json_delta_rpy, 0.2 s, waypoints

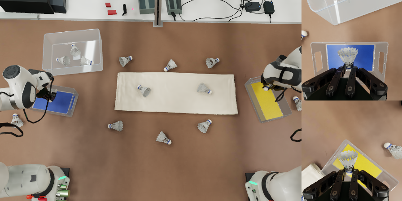R 510 -604 75, -2 0 -100, -57 -82 1, 24. L 424 591 74, 0 0 -100, -14 -99 0, 22. Camera 11 14 1241, 33 2 -94, 2 -100 -1

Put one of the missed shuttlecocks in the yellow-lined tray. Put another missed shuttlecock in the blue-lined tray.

{"right": {"position": {"x": 10.0, "y": -1.8, "z": -36.0}, "rotation": {"roll": 0.1, "pitch": -0.9, "yaw": 1.3}, "grip": 0.00}, "left": {"position": {"x": 8.0, "y": 0.2, "z": -40.0}, "rotation": {"roll": -0.2, "pitch": -0.6, "yaw": -1.3}, "grip": 0.00}}
